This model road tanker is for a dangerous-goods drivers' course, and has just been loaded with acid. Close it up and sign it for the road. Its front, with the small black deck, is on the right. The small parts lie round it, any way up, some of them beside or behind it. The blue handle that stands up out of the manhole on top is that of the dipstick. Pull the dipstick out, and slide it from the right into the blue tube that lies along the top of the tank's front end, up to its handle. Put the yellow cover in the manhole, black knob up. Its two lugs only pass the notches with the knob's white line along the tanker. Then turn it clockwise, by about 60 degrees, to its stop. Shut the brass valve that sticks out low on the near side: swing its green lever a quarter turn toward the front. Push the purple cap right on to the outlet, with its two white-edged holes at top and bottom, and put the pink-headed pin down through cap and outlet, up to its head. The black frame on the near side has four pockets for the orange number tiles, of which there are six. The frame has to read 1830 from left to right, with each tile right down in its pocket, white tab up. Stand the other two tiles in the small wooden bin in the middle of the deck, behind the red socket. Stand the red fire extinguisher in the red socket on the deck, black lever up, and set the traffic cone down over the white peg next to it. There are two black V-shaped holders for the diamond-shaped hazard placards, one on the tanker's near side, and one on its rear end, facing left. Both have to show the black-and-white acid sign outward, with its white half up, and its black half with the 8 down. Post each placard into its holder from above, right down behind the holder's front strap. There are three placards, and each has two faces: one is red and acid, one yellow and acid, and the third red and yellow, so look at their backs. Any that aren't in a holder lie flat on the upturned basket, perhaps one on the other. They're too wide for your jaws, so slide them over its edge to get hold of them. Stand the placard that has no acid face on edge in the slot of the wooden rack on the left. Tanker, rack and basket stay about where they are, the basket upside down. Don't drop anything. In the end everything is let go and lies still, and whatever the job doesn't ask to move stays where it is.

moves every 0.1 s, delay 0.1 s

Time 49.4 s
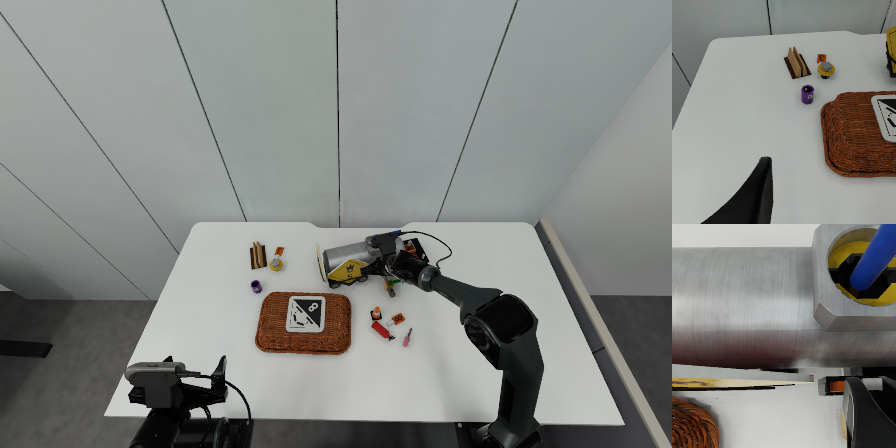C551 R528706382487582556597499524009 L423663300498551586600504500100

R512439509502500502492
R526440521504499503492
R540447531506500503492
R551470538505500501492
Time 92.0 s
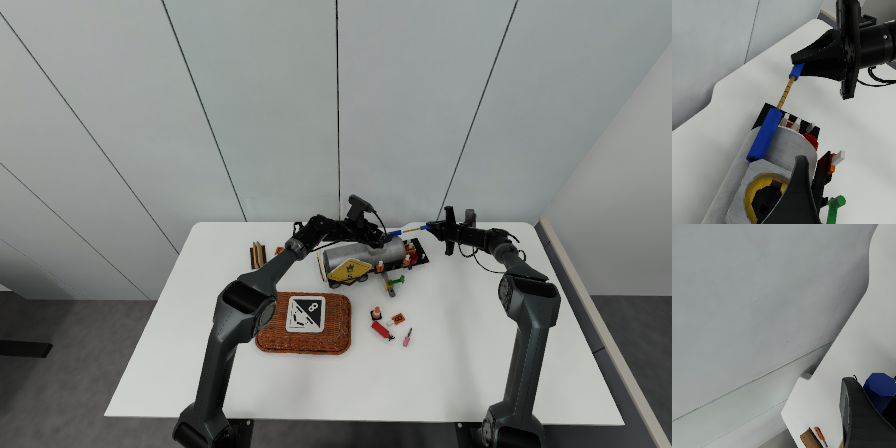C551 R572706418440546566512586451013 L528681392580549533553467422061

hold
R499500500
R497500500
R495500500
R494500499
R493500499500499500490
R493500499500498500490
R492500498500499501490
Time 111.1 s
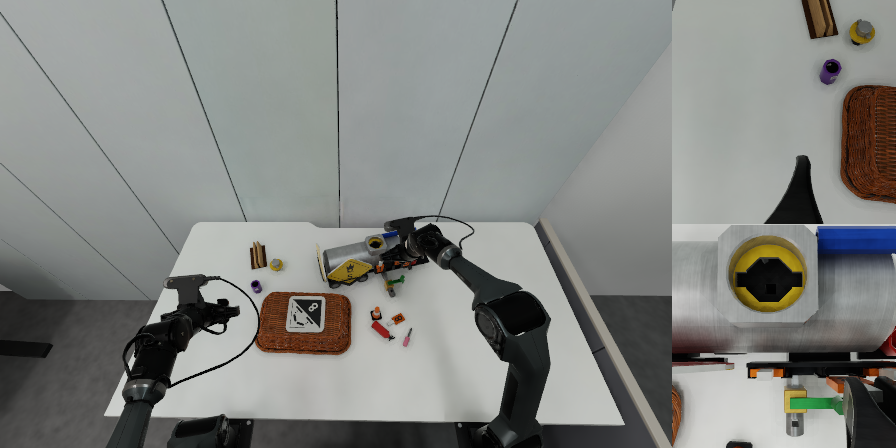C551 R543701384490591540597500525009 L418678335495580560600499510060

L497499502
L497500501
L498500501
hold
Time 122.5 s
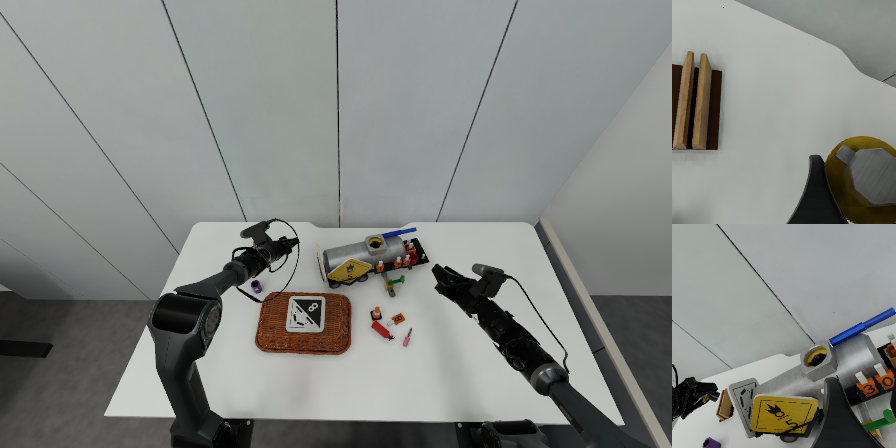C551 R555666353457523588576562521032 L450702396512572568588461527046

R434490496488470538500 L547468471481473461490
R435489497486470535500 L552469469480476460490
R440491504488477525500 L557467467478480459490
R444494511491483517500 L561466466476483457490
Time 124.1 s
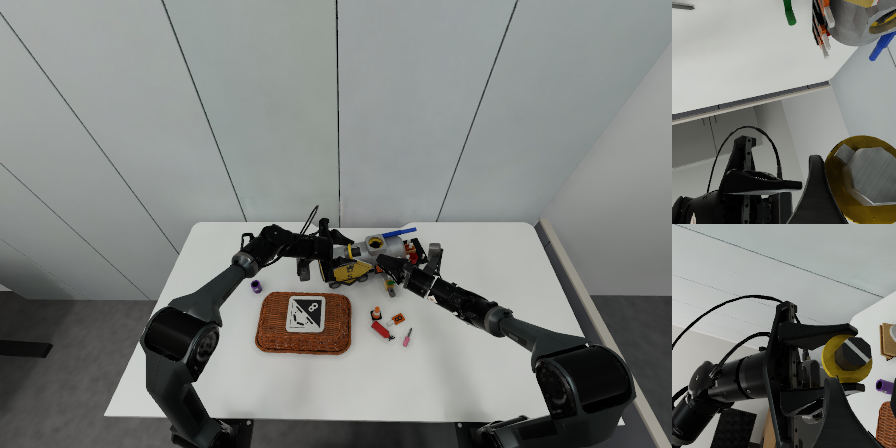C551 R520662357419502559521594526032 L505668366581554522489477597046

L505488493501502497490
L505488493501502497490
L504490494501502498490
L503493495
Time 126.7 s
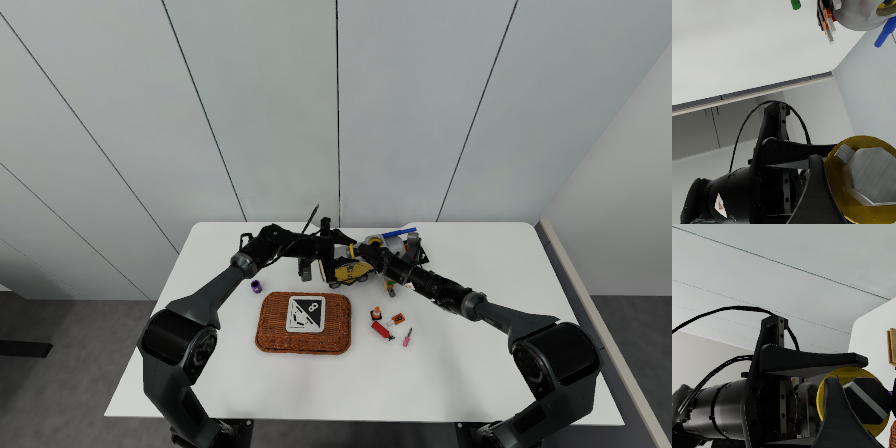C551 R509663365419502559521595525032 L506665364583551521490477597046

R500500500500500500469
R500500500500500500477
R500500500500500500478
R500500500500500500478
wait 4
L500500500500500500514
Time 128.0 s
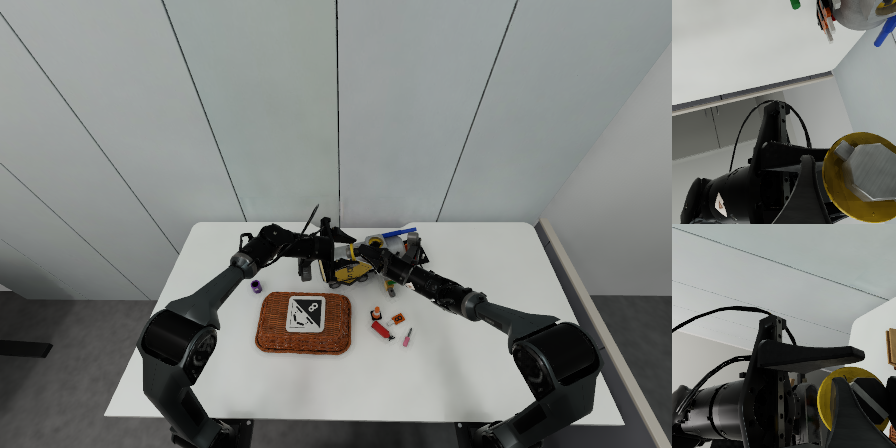C551 R510663365419503559521595524023 L506664364583551521490477597055

hold
L495497499
L489494497
R502500505502502498490 L477487493
R504500509505504495490 L468483490
R509502521510509486490 L452486486505501506500
R514504531514514479490 L441491482509503511500
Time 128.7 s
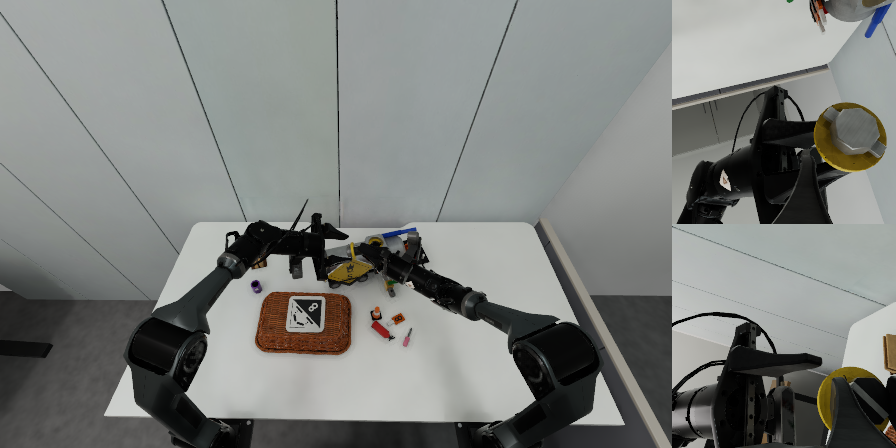C551 R510663366420503560523594526023 L501659363584550522489475596055

R521507541516518469490 L432505479519506522506
R525509546517519463490 L427516478527508530506
R528513546513517458490 L428525478531511536500
R529516543509515456490 L431528479531513539500
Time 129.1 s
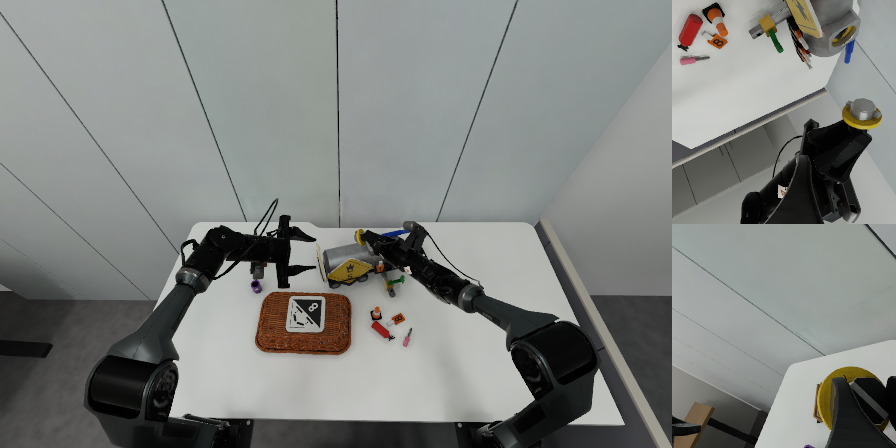C551 R516664380436515575559572536023 L477657356573561530502453588060

R528518537503509456490 L433528481530514540500
R525519532499504456490 L434528483529515541500
R520520525495497459490 L435527483526517543500
R518520520494494464490 L435526483524517544500
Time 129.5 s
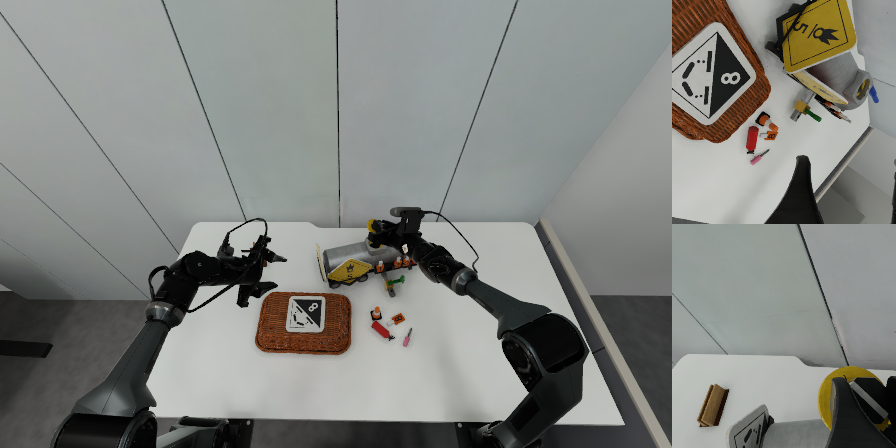C551 R524669392456538581588533533023 L457664349551575543540435565060

R513516512493493475490 L455518489515512531500
R508516509492486478490 L457518488513513532500
R506516510491481477490 L453519486513515536500
R502516508492472477490 L445521481514519543500
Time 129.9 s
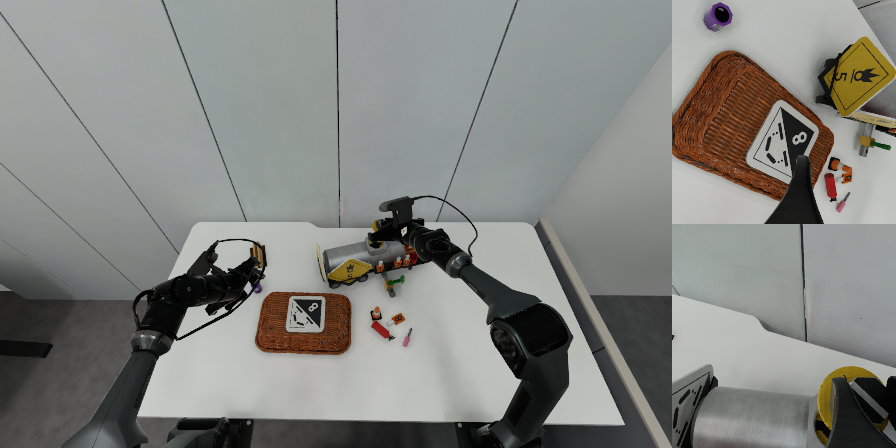C551 R527675397461557573590508542023 L441670344530580551571445544060

R498517505493467479490 L442520481513520545500
R495518502495465485490 L450517483509518541500
R493519500497465489490 L457514486506516536500
R494526498496472494490 L468510490504512527500
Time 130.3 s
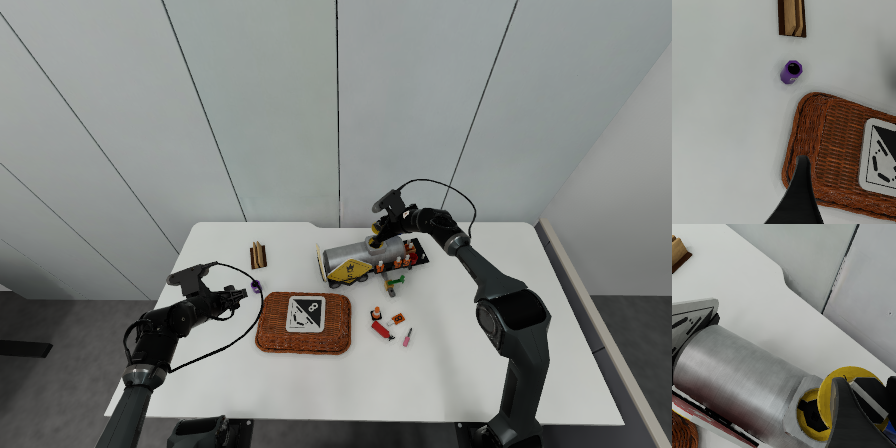C551 R525680399452570552569494572023 L424676338505581558596479520060

R496531498495479496490 L477507493503509520500
R499528498495488498490 L487505497502505511500
R501522498495495499490 L492503499501502506500
R503510499497499500490 L495503500500500503500
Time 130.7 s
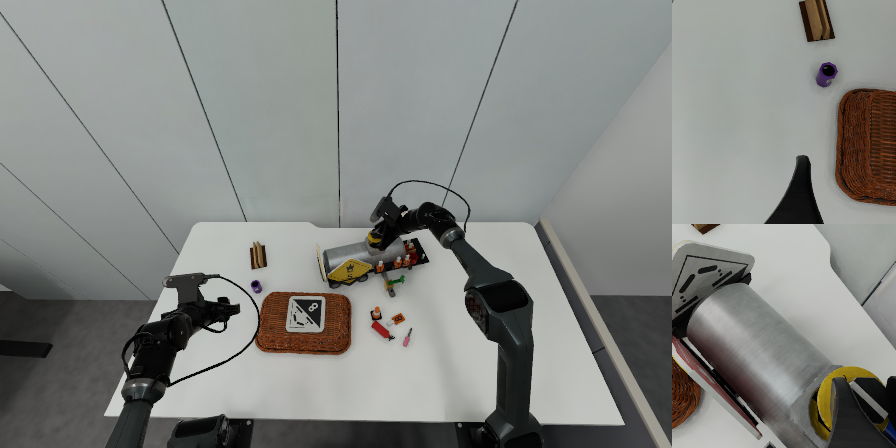C551 R523690399445575537550495586023 L418677335496579561599497510060

R504502500 L497503501
R504498500 L497502501
R504498500 L497502501
R504498500 L498502501
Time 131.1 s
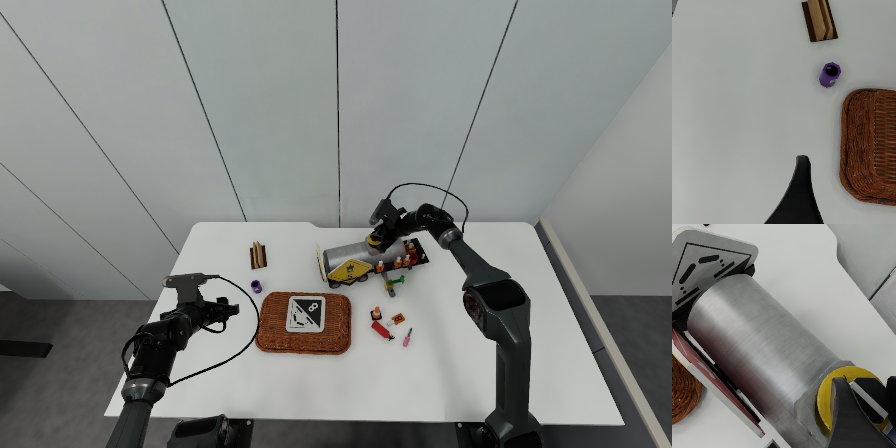C551 R523692399445575535549496587023 L418677335495579561599498510060

R504498500 L498503500
R503498500 L499502500
R502498500
hold
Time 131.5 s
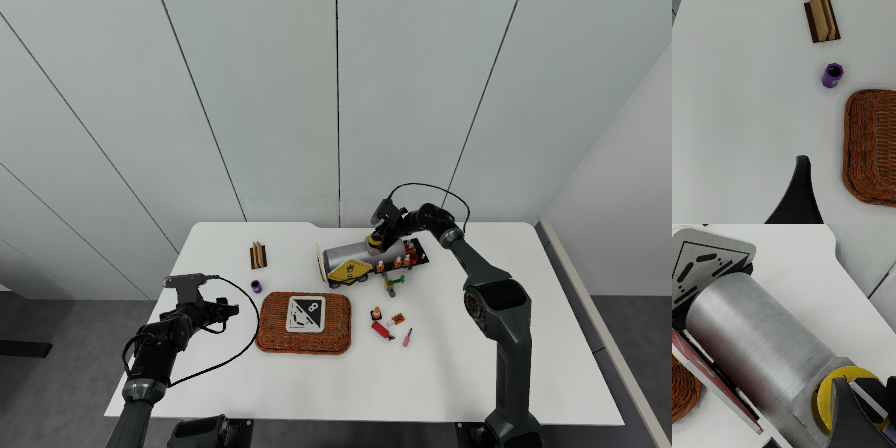C551 R524692399445576535550496587023 L417678335494579561599499510060

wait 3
R500500500
R500501501
R500504501
R500508501499500499490
R500512500498500499490
R501515500497500499490
R501515499497500499490
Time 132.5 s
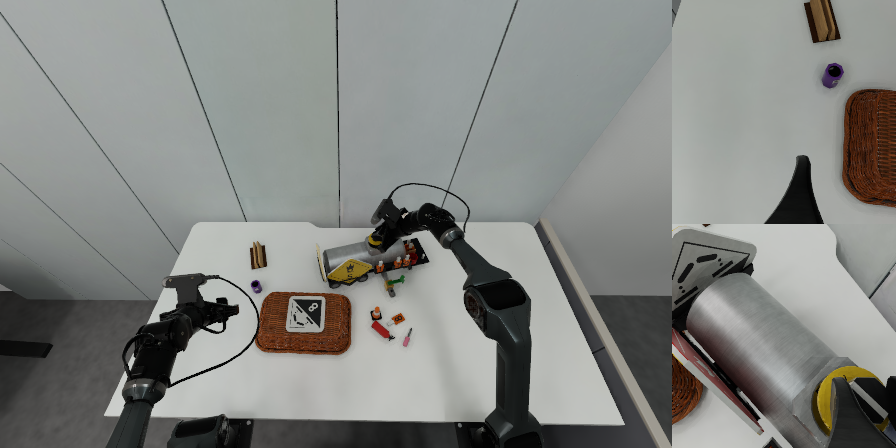C551 R524692399444576534550497587023 L417678335494579561599499510060

R501514499
R501511498
R501510498
R501511498
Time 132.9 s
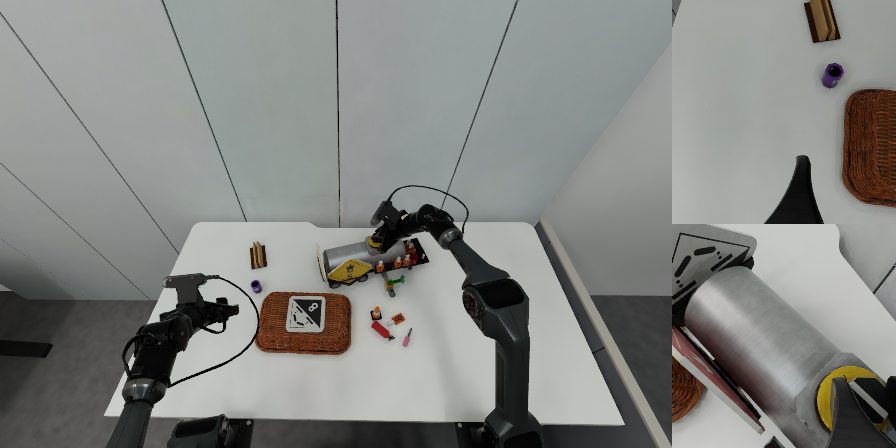C551 R524694398444576533550499587023 L417678335494579561599499510060

R502511498498500499490
R501512500
R501513501
R501514501498500499490
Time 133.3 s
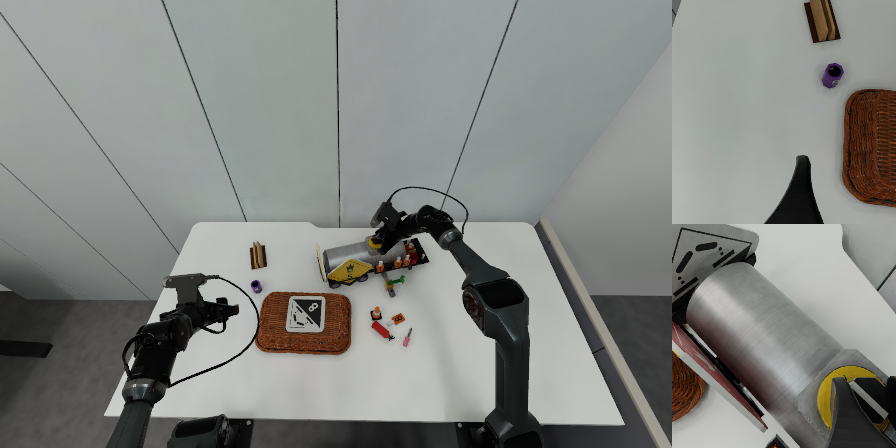C551 R524695398444577533550499587023 L417678335494579561599499510060

R500514501
R500513500
R500511500
R499510499
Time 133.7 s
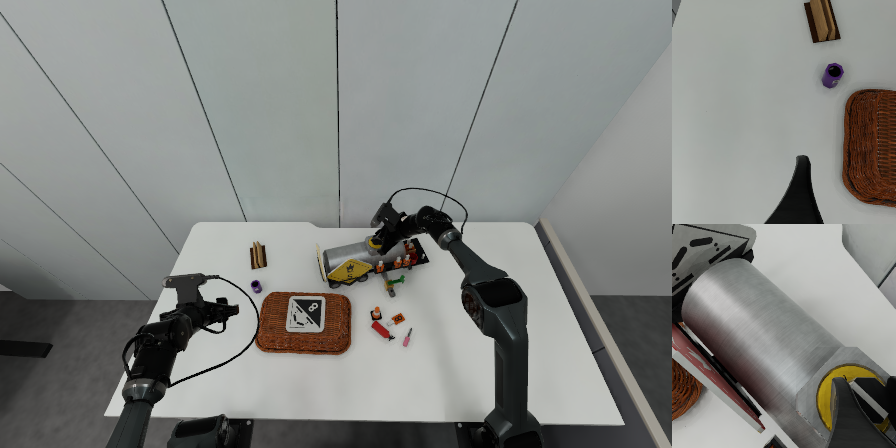C551 R524697398445577532550500587023 L417678335494579561599499510060

R499508499
R500507499
R499507499
R499507499
R500505499
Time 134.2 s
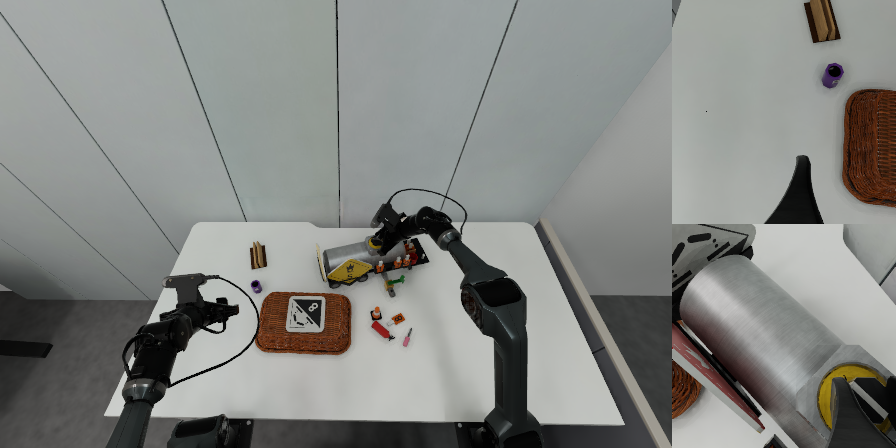C551 R524698398445577532550500587023 L417678335494579561599499510060

R500503500
R500502499
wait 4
R501501501499505499490
R501501501499509499490
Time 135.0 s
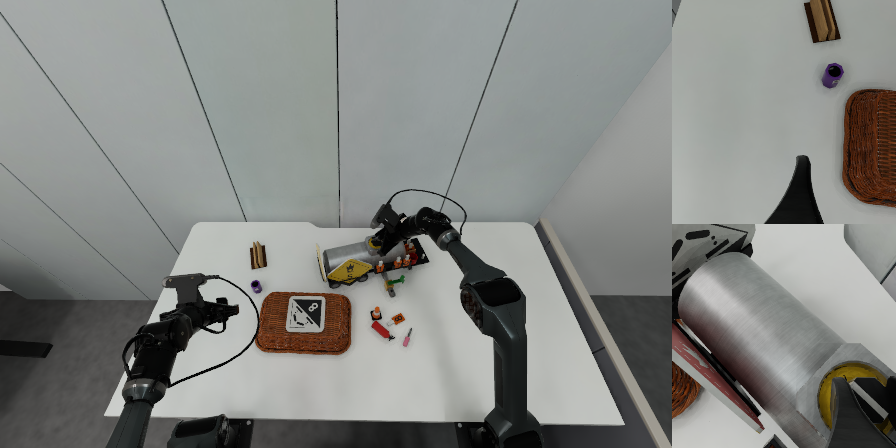C551 R524699399445577532550500586023 L417678335494579561599499510060

R501501502499519499490
R502501502499526499490
R503501502500530499490
R503502502500531500490
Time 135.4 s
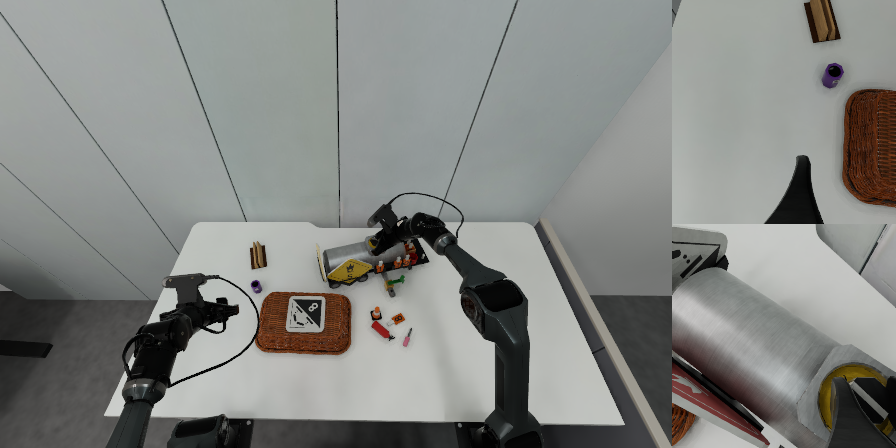C551 R524698399451578540564501577023 L417678335494579561599499510060

R503502502500529500490
R503501502499528500490
R503502501499527500490
R504502501499527500490
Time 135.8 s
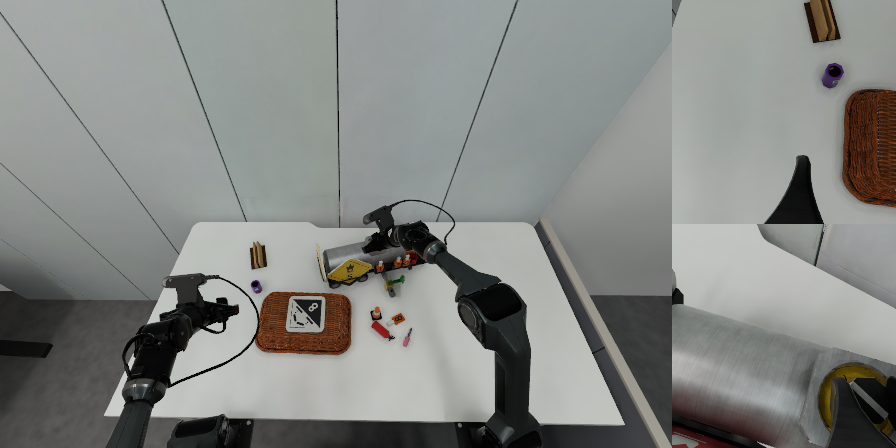C551 R524699399470578554587499550023 L417678335494579561599499510060

R504502501500527501490
R504502501500527501490
R504502501500523500490
R504501501499520499490
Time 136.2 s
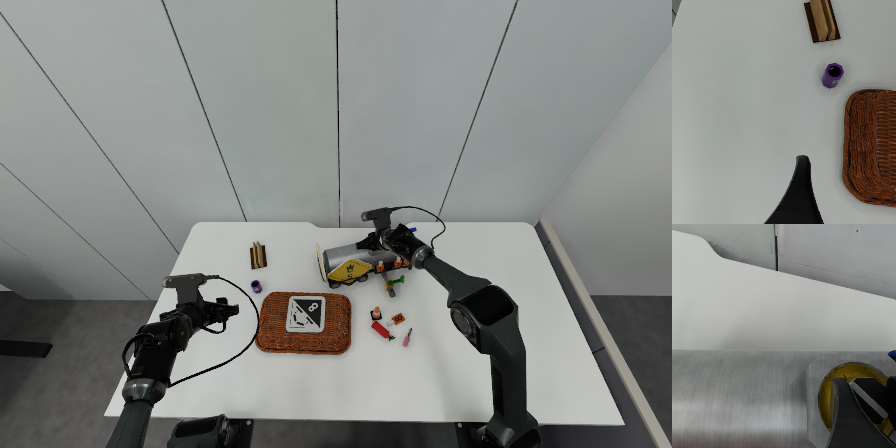C551 R525699399486578561597499523023 L417678335494579561599499510060

R504502501499517499490
R504501501499515499490
R504501501499515499490
R504501501499515499490
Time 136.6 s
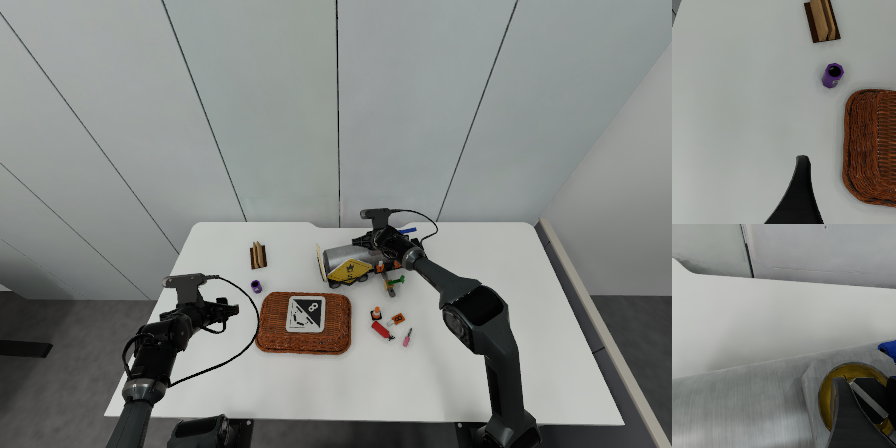C551 R525698399497578562600499506023 L417678335494579561599499510060

R504501501500513499490
R504501500500511499490
R504501501500509500490
R504501501500508501490
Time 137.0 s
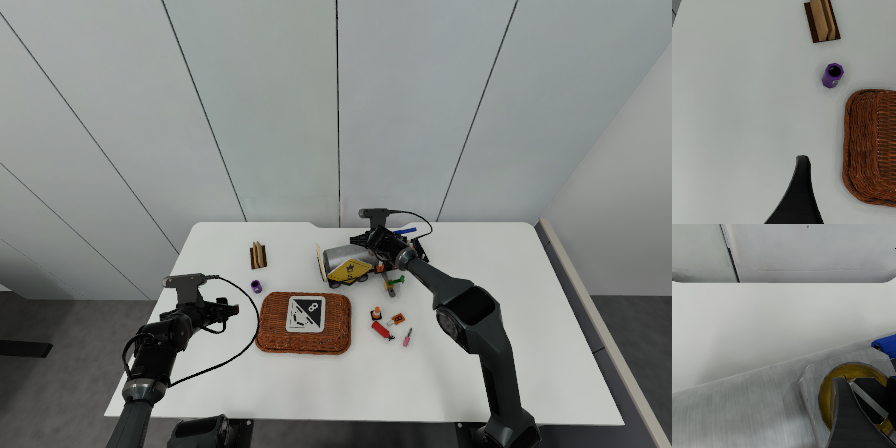C551 R525698399504578562600497498023 L417678335494579561599499510060

R503501501500507501490
R503501501500506502490
R503501502500506502490
R503500502500506502490
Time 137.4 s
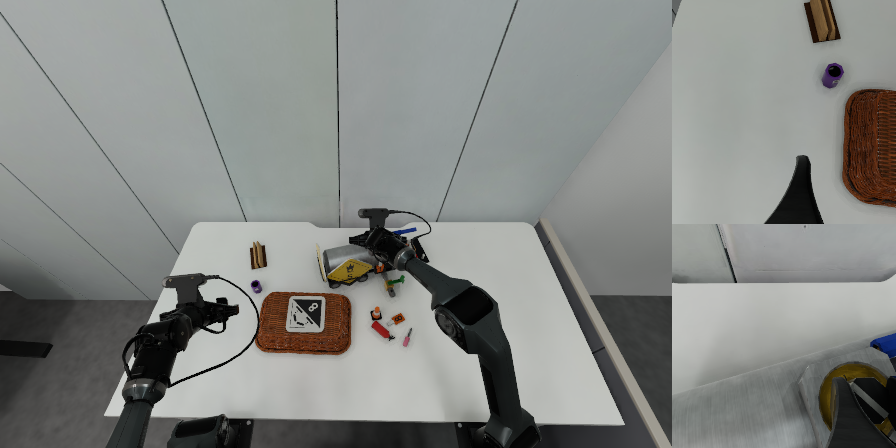C551 R525698399505578562600496497023 L417678335494579561599499510060

R502501501500505502490
R501500501501504502490
R501500501501502502490
hold
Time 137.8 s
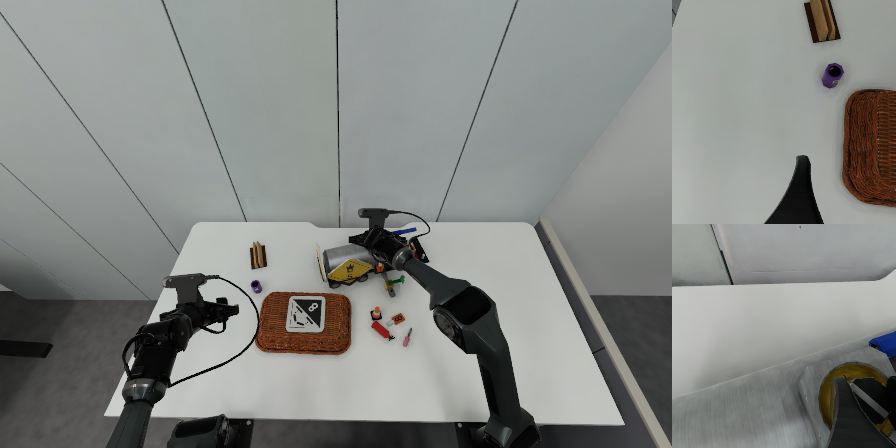C551 R525698399507578562600496494023 L417678335494579561599499510060

hold
hold
R502501500500501501514
R501501500500501501509
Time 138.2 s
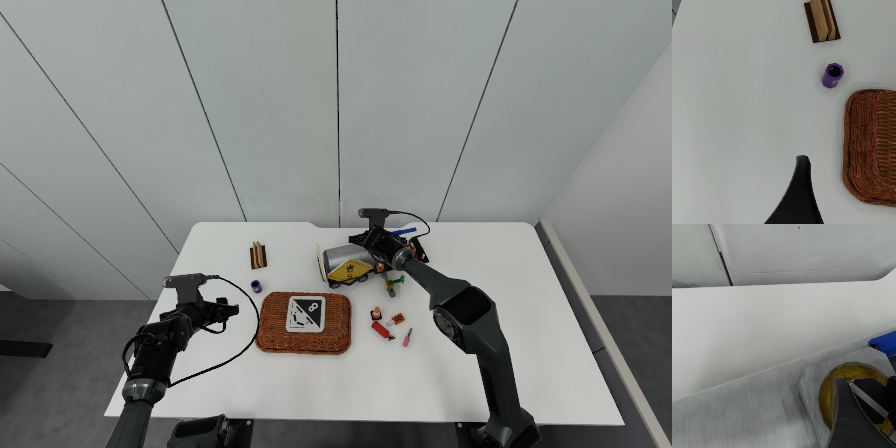C551 R525698399507578562600497492024 L417678335494579561599499510060

R501501500499500500507
R499499499499494496500
R497497499500492495500
R497496499500493495500
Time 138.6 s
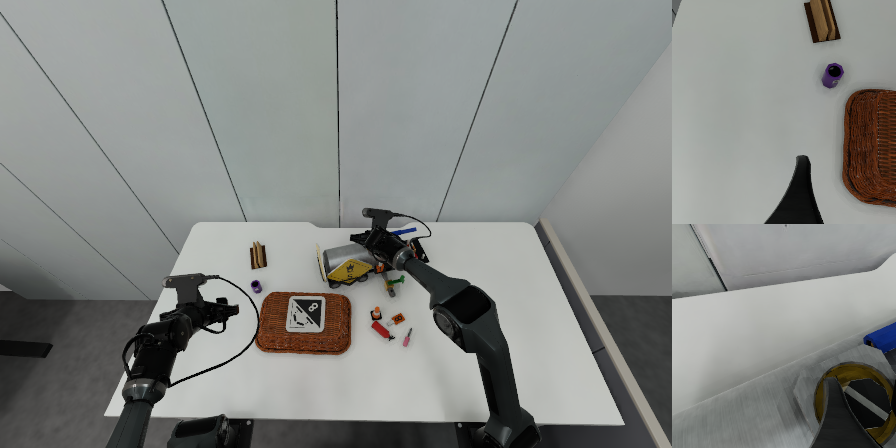C551 R526700399508578562599501485032 L417678335494579561599499510060

R497490495500494496500
R497485491501496497500
R497474482
R496466474
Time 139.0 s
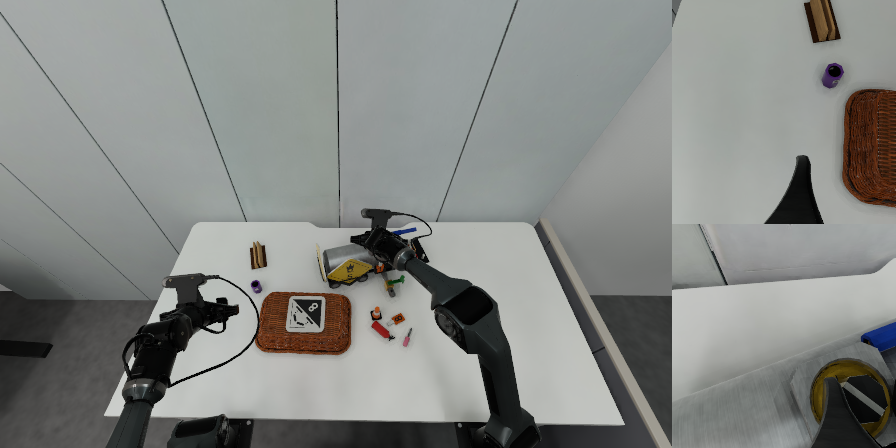C551 R526698398508579561599498490032 L417678335494579561599499510060

R499471467499494498500
R502479463498489497500
R507499458497481496505
R508512454496474496505
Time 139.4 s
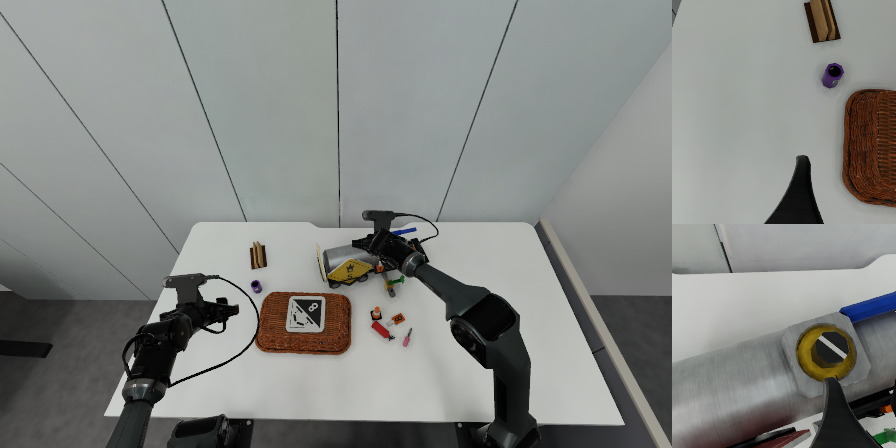C551 R527690389507579561600497494032 L417678335494579561599499510060

R509523451498470498500
R511528451499469500500
R514531449501469502500
R514532447502470503500
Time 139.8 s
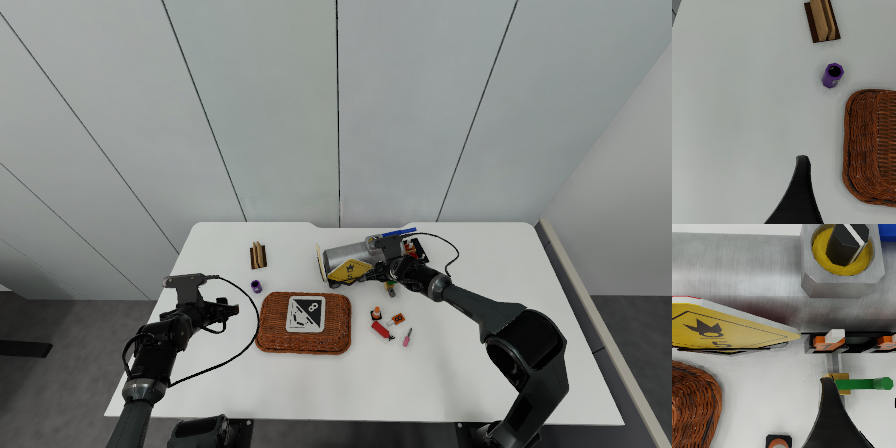C551 R532699370489583555596494528037 L417678335494579561599499510060

R513532442505471505500
R513531440506473507500
R511531436508476508500
R510530435509477508500
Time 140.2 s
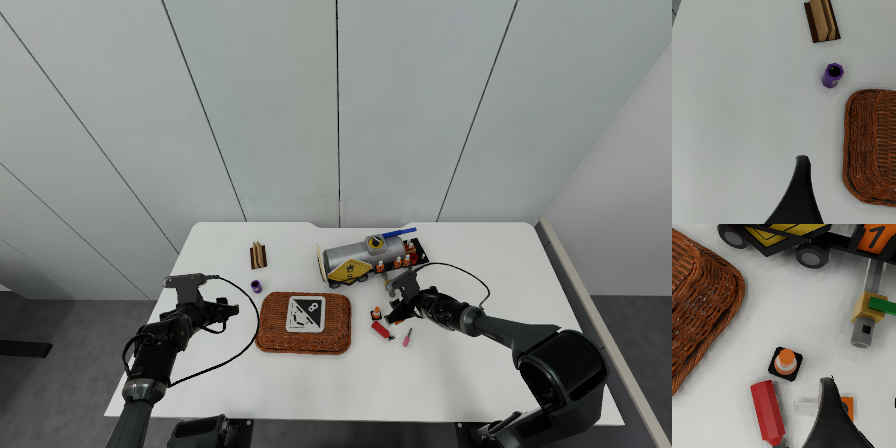C551 R538712349468581549583499556037 L417678335494579561599499510060

R506527446510483508500
R503525458509488508500
R494523481507492505500
R489522498505496503500
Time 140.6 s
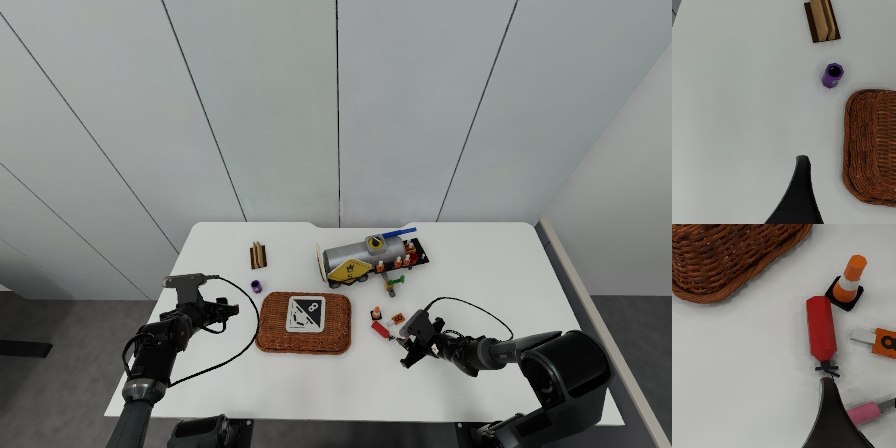C551 R540722329452575546570502571037 L417678335494579561599499510060

R488517508504499501500
R489512510
R492505509
R494501507
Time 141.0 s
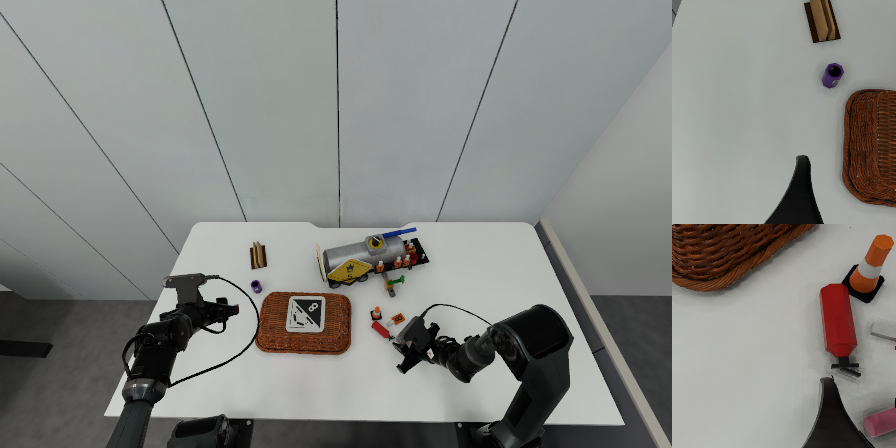C551 R538728330451573547570501571037 L417678335494579561599499510060

R495500504
R496499503
R496499503
R497499503
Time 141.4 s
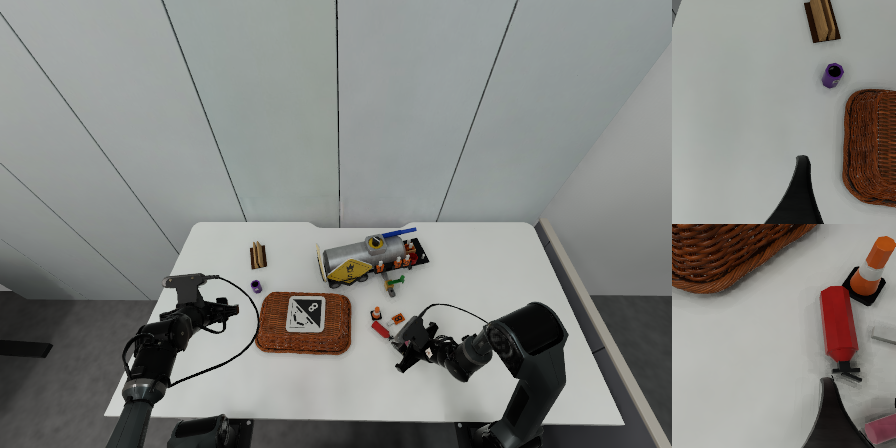C551 R537728330451573547570501572037 L417678335494579561599499510060

R497499503
R498499502
hold
hold
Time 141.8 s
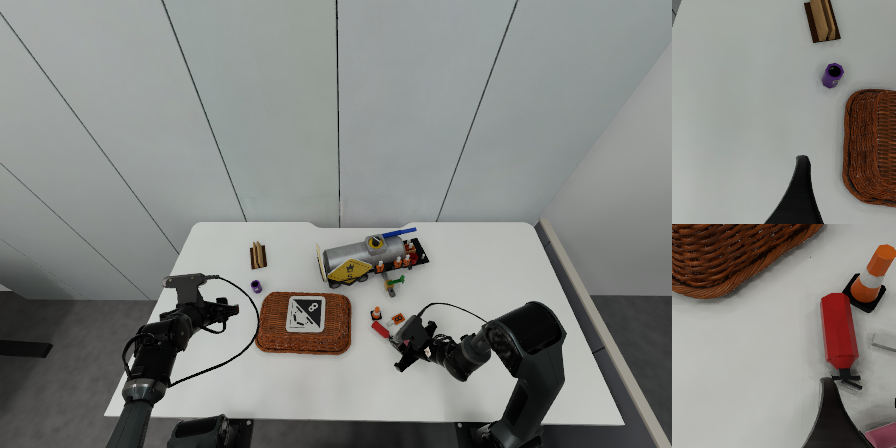C551 R536728331450572548569500572037 L417678335494579561599499510060

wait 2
R498502502
R495504504
R493507506
R491509507501500501500
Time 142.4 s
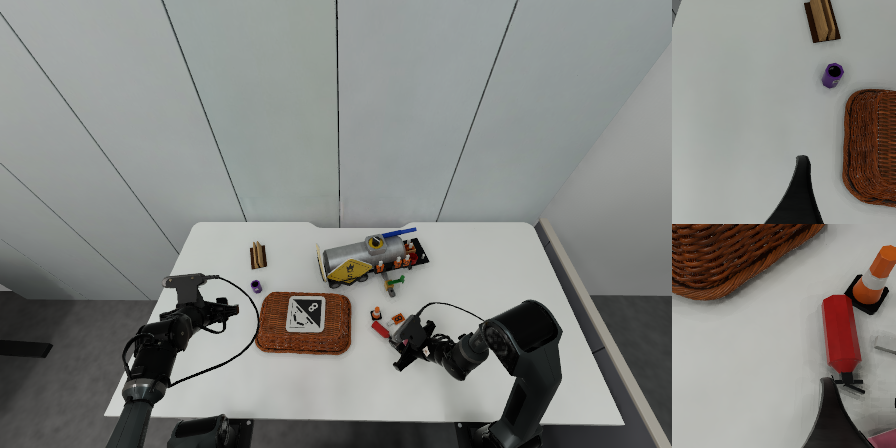C551 R535729332450572548569500572037 L417678335494579561599499510060

R489513510
R487516512
R488515512
R489514511
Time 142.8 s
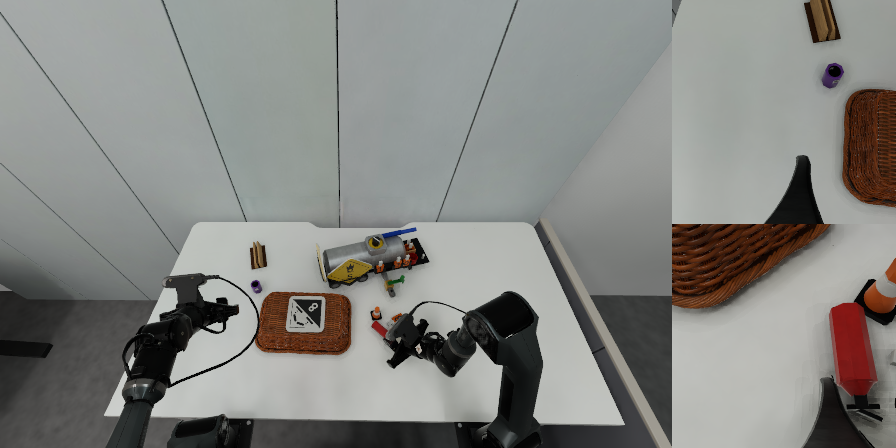C551 R532733335449572548569500572037 L417678335494579561599499510060

R492511508
R494508507
R497504504
R499502502
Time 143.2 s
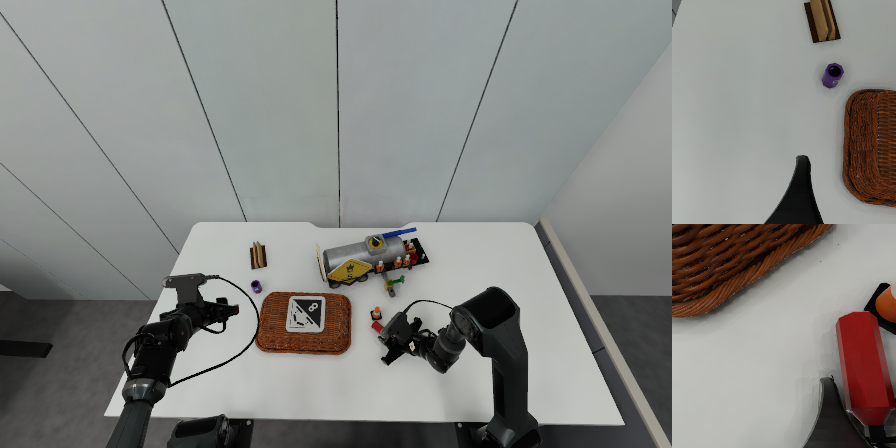C551 R529738338449571548569500572037 L417678335494579561599499510060

R500500500
hold
hold
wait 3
R500500500500500500463
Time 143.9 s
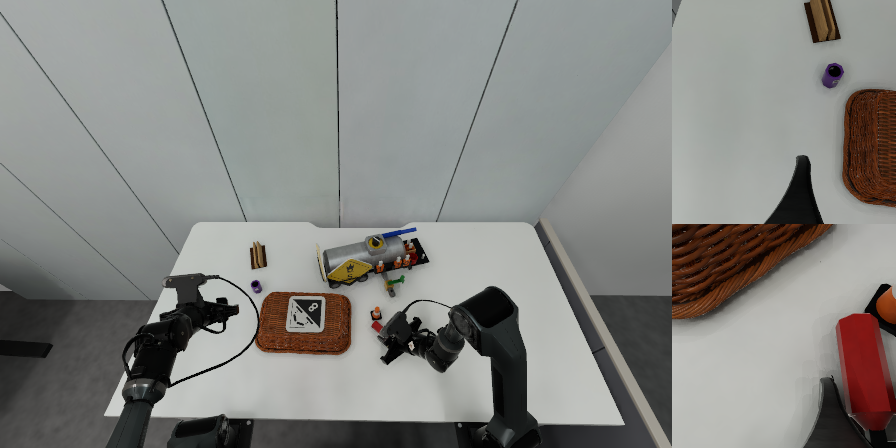C551 R529738338450571549569500572037 L417678335494579561599499510060

R500500500500500500463
R500500500500500500478
R500500500500500500479
R500500500500500500479
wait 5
R500494500
R500488500
R501472500499501500490
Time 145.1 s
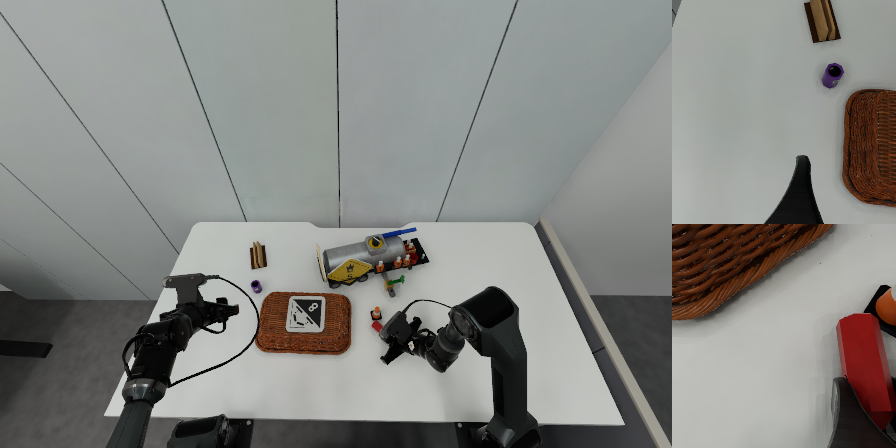C551 R529737339449571549569500572022 L417678335494579561599499510060

R503460499498503500490
R512450502492516505490
R521446506487528510490
R526452511482537515490
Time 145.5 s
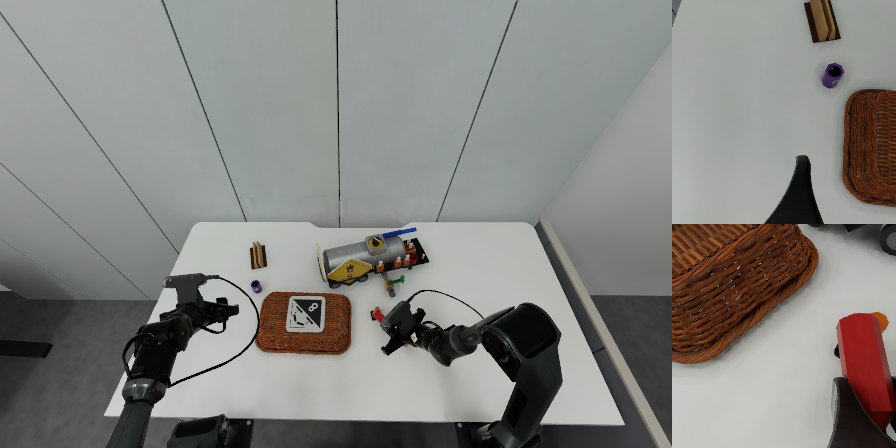C551 R530722341452570553575503566022 L417678335494579561599499510060

R527459517479542518490
R525466523478544521490
R525470525478544523490
R524474526478543524490
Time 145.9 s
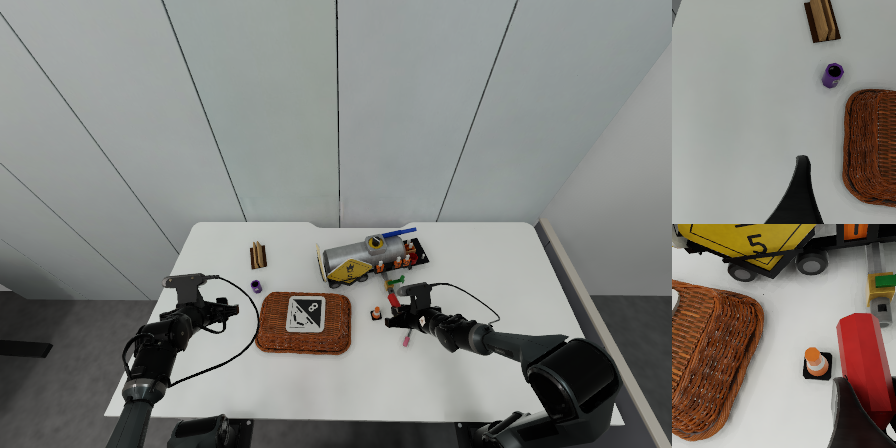C551 R537709347463573557593528524022 L417678335494579561599499510060

R523477526478542525490
R521479528477541527490
R520481529477540528490
R518485531477539528490
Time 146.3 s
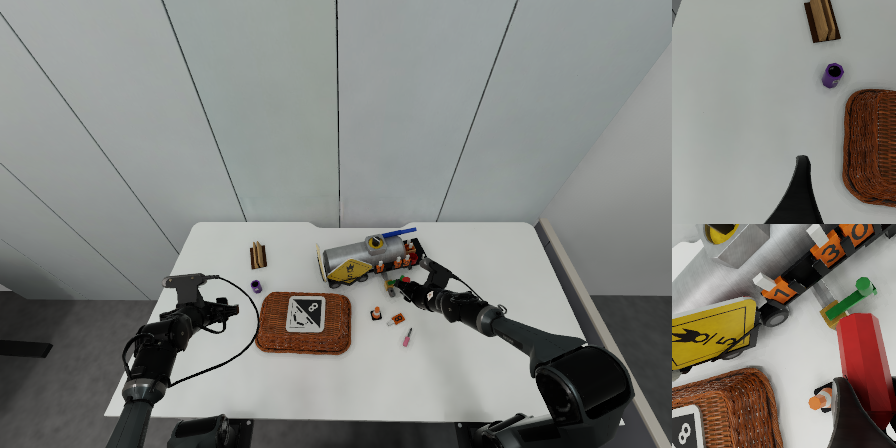C551 R544701357469577556580553472022 L417678335494579561599499510060

R517490531476538529490
R516493532476537530490
R515494534475536531490
R514495537475535532490
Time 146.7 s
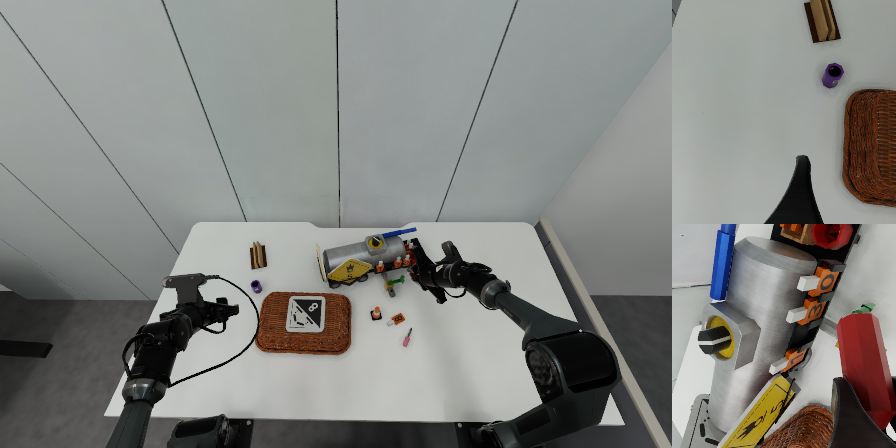C551 R549697368468579551540561431022 L417678335494579561599499510060

R514497538475533533490
R513501541475532535490
R511504543475531536490
R509510544475528536490
